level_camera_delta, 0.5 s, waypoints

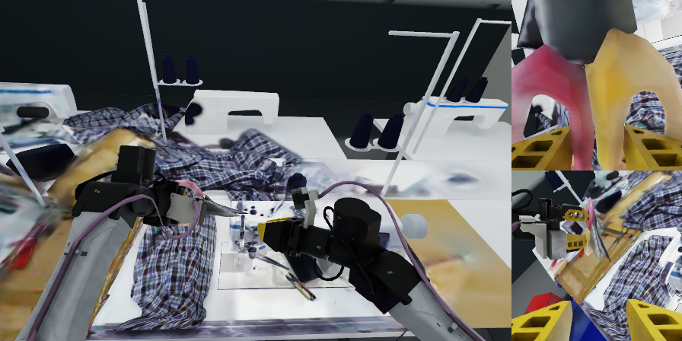R 43 421 367, -86 18 48, 50 54 68, 37. L -166 453 459, 28 68 67, -14 73 -67, 33. Camera 787, 3 60 80, 100 -4 0

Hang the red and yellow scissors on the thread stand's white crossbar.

R496483499505496508499 L513476500515511500467
